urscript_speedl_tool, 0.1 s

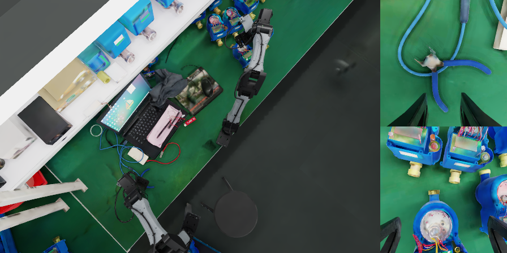R 298 1037 696, -19 85 50, 83 -14 55, 98. L -266 1149 -105, -15 98 13, 47 -5 88, 37. Camera 1223, 0 98 18, 100 0 0

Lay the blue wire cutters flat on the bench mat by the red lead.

speedl(in_tool([0.000, 0.000, 0.000, 0.00, 0.00, 0.00]), a=5) # right
rq_move(0) # right
speedl(in_tool([-0.006, 0.007, -0.003, 0.00, 0.00, 0.00]), a=5) # left
rq_move(162) # left
